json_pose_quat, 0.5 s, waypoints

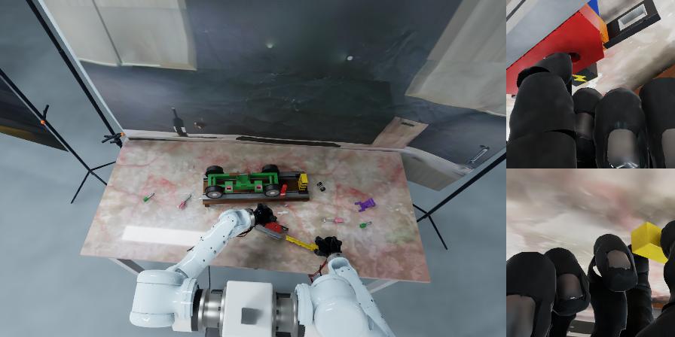R 301 -287 28, 13 48 -86, -93 36 6, 13, tips -24 -129 201, -1 -152 184, -6 -127 125, 12 -123 117, 18 -112 91. L 391 -76 50, -25 -44 -86, 86 -51 1, 0, tips 13 143 198, 14 135 183, 4 121 123, 13 120 110, 29 119 94. Camera -91 -23 1274, 54 3 -84, 5 -100 0
{"right": {"position": [0.301, -0.287, 0.028], "rotation": [0.196, -0.541, 0.800, 0.170], "gripper": 0.013, "thumb": [-0.024, -0.129, 0.201], "index": [-0.001, -0.152, 0.184], "middle": [-0.006, -0.127, 0.125], "ring": [0.012, -0.123, 0.117], "little": [0.018, -0.112, 0.091]}, "left": {"position": [0.391, -0.076, 0.050], "rotation": [0.136, 0.838, 0.478, -0.224], "gripper": 0.000, "thumb": [0.013, 0.143, 0.198], "index": [0.014, 0.135, 0.183], "middle": [0.004, 0.121, 0.123], "ring": [0.013, 0.120, 0.110], "little": [0.029, 0.119, 0.094]}}

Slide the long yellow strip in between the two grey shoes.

{"right": {"position": [0.304, -0.273, 0.024], "rotation": [0.198, -0.530, 0.807, 0.167], "gripper": 0.000, "index": [-0.002, -0.152, 0.185], "middle": [-0.007, -0.127, 0.124]}, "left": {"position": [0.388, -0.073, 0.043], "rotation": [0.127, 0.838, 0.480, -0.225], "thumb": [0.013, 0.143, 0.199], "little": [0.028, 0.119, 0.094]}}
